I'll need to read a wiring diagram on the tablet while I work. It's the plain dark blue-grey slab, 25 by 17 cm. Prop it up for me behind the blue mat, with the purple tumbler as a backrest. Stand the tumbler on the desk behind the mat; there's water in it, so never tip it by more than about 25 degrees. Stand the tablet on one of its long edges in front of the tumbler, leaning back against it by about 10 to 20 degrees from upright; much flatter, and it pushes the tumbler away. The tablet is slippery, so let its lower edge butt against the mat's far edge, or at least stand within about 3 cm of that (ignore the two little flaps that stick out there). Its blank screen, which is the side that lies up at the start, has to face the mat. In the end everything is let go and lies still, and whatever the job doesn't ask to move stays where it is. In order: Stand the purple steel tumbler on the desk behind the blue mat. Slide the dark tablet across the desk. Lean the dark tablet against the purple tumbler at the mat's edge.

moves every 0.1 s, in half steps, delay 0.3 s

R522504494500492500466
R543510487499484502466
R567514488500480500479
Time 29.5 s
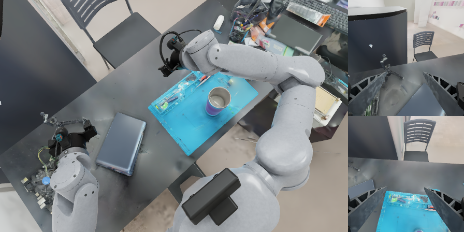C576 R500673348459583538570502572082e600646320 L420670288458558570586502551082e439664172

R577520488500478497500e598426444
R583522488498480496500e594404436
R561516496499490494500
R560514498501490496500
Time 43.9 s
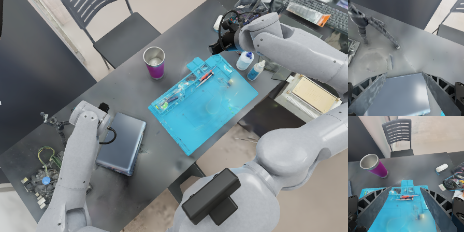C576 R545677370460581542579507560063e632619294 L427713301474595517544496590078e431657212

R548488499 L507540508493494492500e501484526
R540492498 L505534504495494494500e495476519
R531494499 L493524502496496499500
R526496499e499470484 L499522504
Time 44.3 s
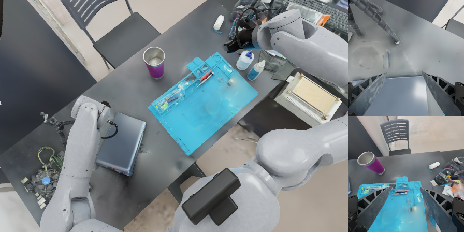C576 R557674370460581543579507561063e636613285 L428722303480597510537498593078e433657218

R521496499e497468488 L502518504498498499500
R521500499 L503516500e496482509
R516500499 L503514500500498497500e493476510
R510498500 L493508500
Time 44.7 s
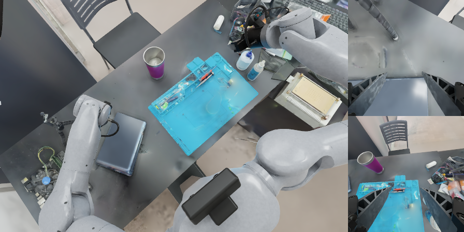C576 R562672370460581543579507560063e637610282 L428727304482598508535499594078e433654221

R511498499 L493508500497498500500
R511498499e493474492 L497510500
R513498500e492470494 L502510501498498499500
R511504499 L502508501e497482508
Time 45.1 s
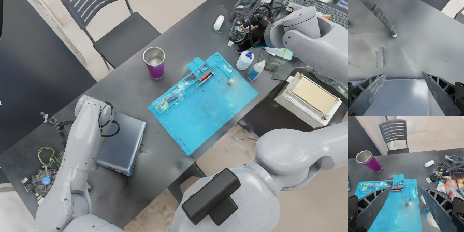C576 R565672370461582543580507560063e637608280 L429730304483598507534499594078e433652222

R504502498 L503504500e495482506
L493496500
L497498500
hold
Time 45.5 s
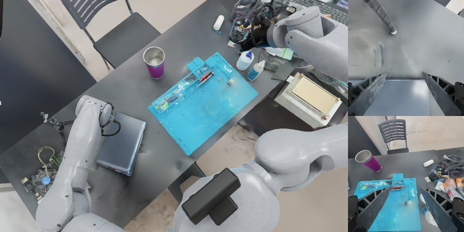C576 R567671370461582543580507560063e636604279 L430732304485599506532500595078e433651224

hold
L501512498
L506524495
L508526493
L508520496
L511510499
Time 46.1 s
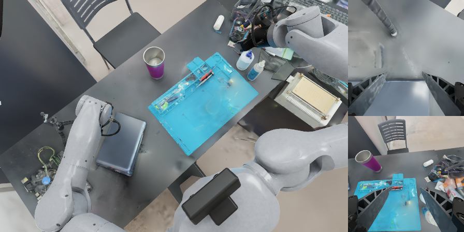C576 R567671370461582543580507560063e636604279 L429733304483598506532500595078e433650224

L516506495e496488502
L534502491500510497500e493484500
L544498488498518499500
L559500485500526497500
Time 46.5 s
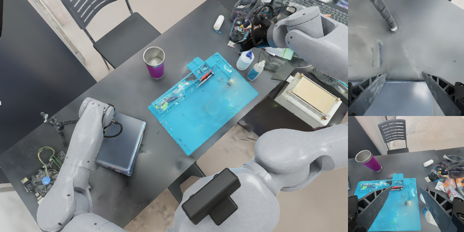C576 R567671370461582543580507560063e636604279 L431736303484598505532500595078e433651224

L569502480498532496500
L568502474498532496500
L568502471497532498500
L567504465497532498500
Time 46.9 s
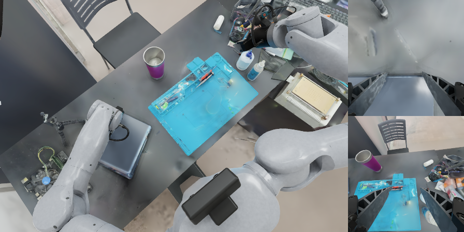C576 R567671370461582543580507560063e636604279 L440736300486599507545500589078e432650222

L565504461498532496500
L561504456496532495500e491486488
L560502455495534496500e492486491
L554500453497534498500
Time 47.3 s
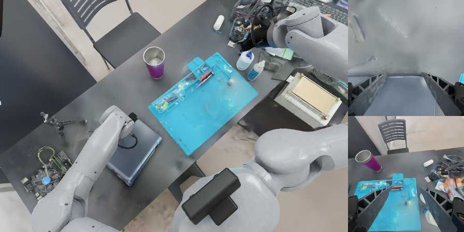C576 R567671370461582543580507560063e636604279 L453735295489599509564500577078e431649220

L552500452497532498500
L549502446497530498500
L545500444497530498500
L536500440495524496500
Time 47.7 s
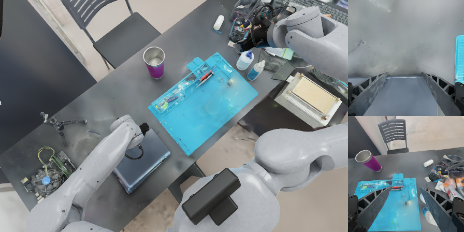C576 R567671370461582543580507560063e636604279 L464736287493599509579500561078e429647217

L525502444494516498500
L516502457496508499500
L508502463
L504502465
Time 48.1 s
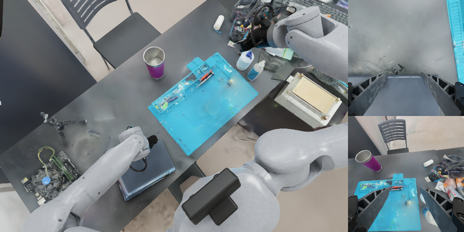C576 R567671370461582543580507560063e636604279 L473736275497600507590500543078e428647213

L504502468497502498500e493486487
L505502474e495486494
L501500483
L503500487
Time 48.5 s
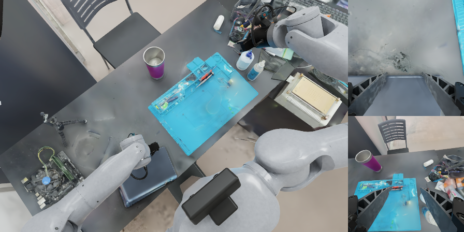C576 R567671370461582543580507560063e636604279 L474736268497600506591500541078e427646209

L503500487
L504500485
L504500485498500499500
L503502487
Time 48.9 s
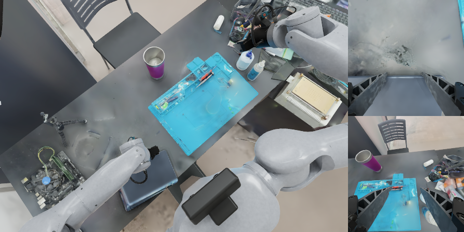C576 R567671370461582543580507560063e636604279 L474736265498600505591500540078e426644207

L503502490
L505502494
L505502496
L502502497
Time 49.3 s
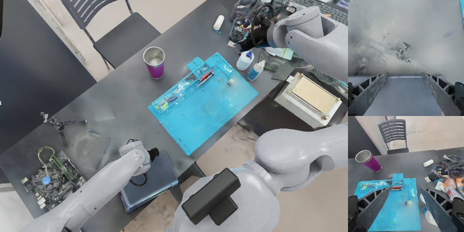C576 R567671370461582543580507560063e636604279 L474736263498600505591500541078e426644205

L502502497
L502502497
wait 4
L511500511
L523500523498500499500
L538498532496502499500
L548498536497506500500
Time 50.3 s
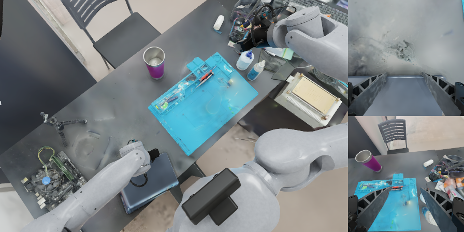C576 R567671370461582543580507560063e636604279 L475736262498600504591500540078e426645206

L555498537498510499500
L554498534497510498500
L535498520498518499500e517490551
L518498506500526500500e506478532
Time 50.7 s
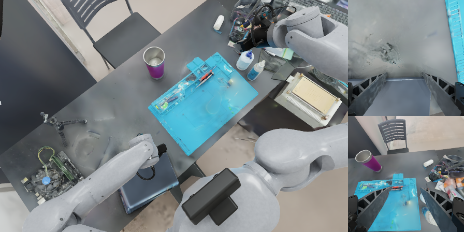C576 R567671370461582543580507560063e636604279 L484736267499600501593500537078e429647216

L501498496500528503500
L499498494502528501500
L495498484502520501500
L488498476502510501500
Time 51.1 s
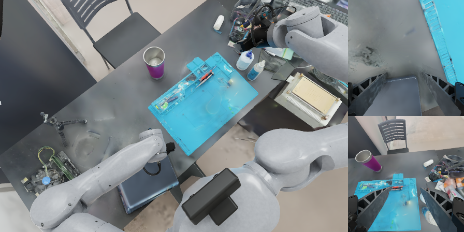C576 R567671370461582543580507560063e636604279 L490736269501600500597500523078e431646224

L488498473
L488498476
L484498465
L480498454
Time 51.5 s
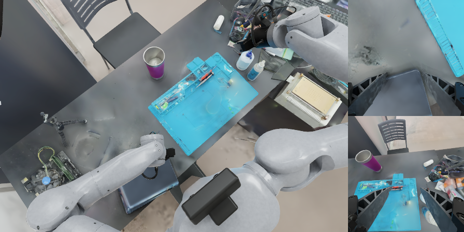C576 R567671370461582543580507560063e636604279 L490736265500600500599500511078e430644221

L477498447
L477498447
L479498449
L481500453
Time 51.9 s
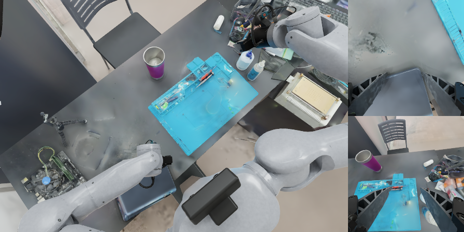C576 R567671370461582543580507560063e636604279 L487736257500600500599500510078e427643214

L486500466
L490498477
L495486494
L498476503
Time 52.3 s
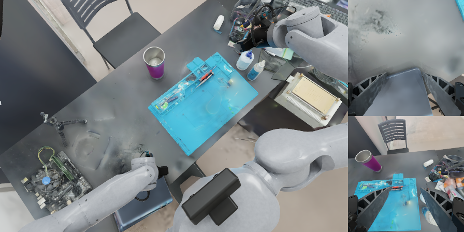C576 R567671370461582543580507560063e636604279 L483736248500600500599500510078e425642204

L497452510502490501500
L497432513502480501500
L496454515503486502500
L493484512
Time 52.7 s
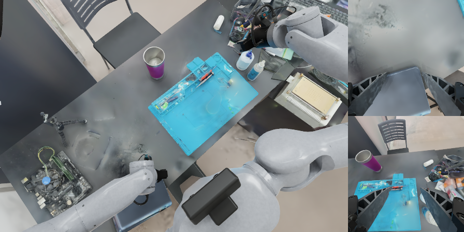C576 R567671370461582543580507560063e636604279 L483733244501600499599499512078e424640201

L496496505
L496496505
L496498505
L496498505
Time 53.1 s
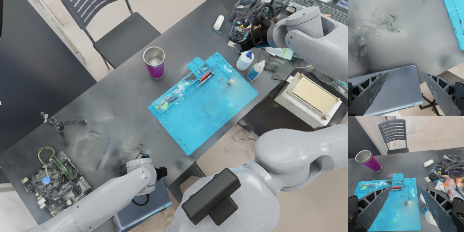C576 R567671370461582543580507560063e636604279 L483726245500600499598500519078e424637200

L498498503
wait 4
L486500505501496496480
L473498509500492490480
L450498512502482481489
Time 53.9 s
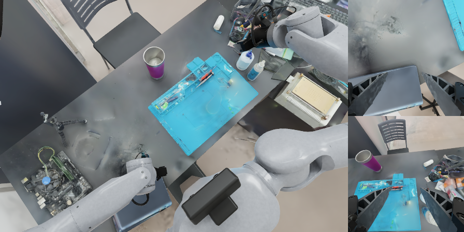C576 R567671370461582543580507560063e636604279 L482725246500600500598500520078e424636200

L439496514504474475500
L436494504507472475500
L447492497508472473500
L462492484509474474500
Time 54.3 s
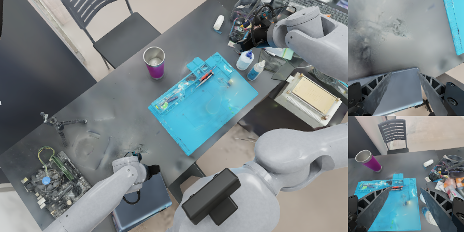C576 R567671370461582543580507560063e636604279 L477725248512599501596488527058e424634189

L471492475514476475500
L487490465515476474500
L494490458517474475500
L508490450518476476500
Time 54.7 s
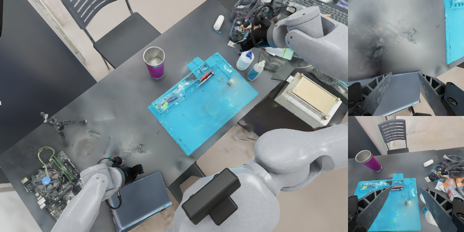C576 R567671370461582543580507560063e636604279 L469723247530595512585467541058e429631170

L519492442520478477500
L527492438522476481500
L531492436522474481500
L538492434523476483500
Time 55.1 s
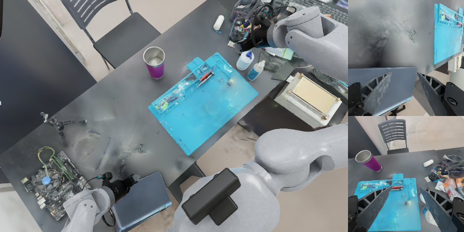C576 R567671370461582543580507560063e636604279 L468720240543585532570447547058e441628151

L541496433524476485500e578448457
L545496434524474485500e568446471
L548500431521474486500
L545502431521472489500
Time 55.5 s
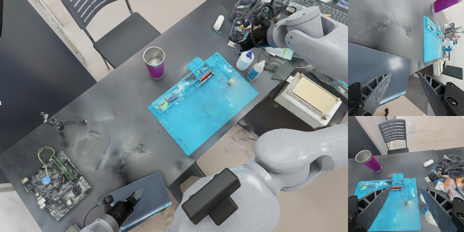C576 R567671370461582543580507560063e636604279 L473717230545573552558432545058e457622137

L544504436522472491500
L543506440522470491500
L544506443522470491500
L542510449520472493500e519524489
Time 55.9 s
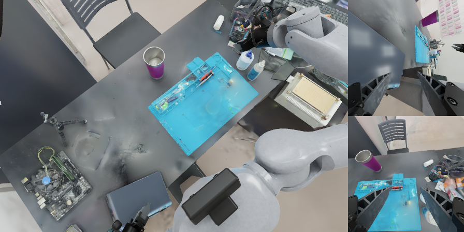C576 R567671370461582543580507560063e636604279 L483715217536554576543418538058e470613131

L537512455519470495500e525536487
L535512461519470495500
L530514465519468495500
L525516471520466497500
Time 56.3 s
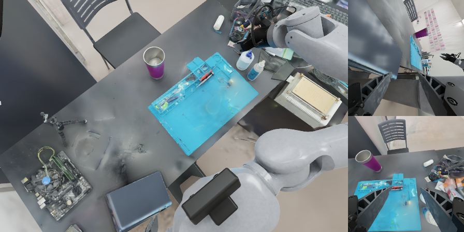C576 R567671370461582543580507560063e636604279 L490716207520538590532410531058e476616129

L521518476520466497500
L517520481518466496500
L512522484516466495500
L509524489516466495500
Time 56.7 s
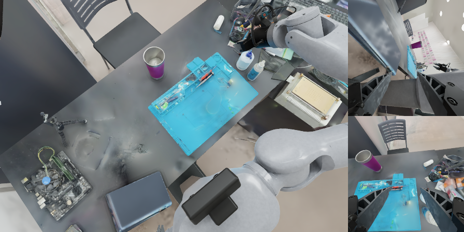C576 R567671370461582543580507560063e636604279 L496718200499523597524406523058e489626126

L506526495515464497500
L503526500514464495500
L500526503515464494500
L495530506515464494500
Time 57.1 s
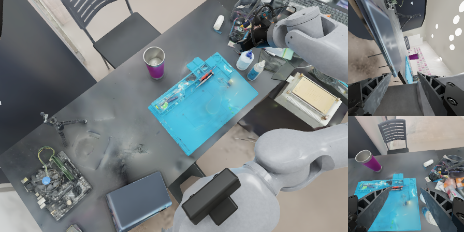C576 R567671370461582543580507560063e636604279 L497722197475511596517403516058e505638127

L491532511513464493500
L487532517513464493500e565546547
L484532521512466491500e564544551
L470530530510468493500
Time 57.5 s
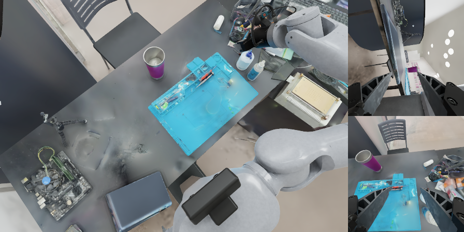C576 R567671370461582543580507560063e636604279 L496727198450503587509401509058e519649134

L462528534509472492500
L470518530506480495500
L476506525504490498500
L476502522e513506513
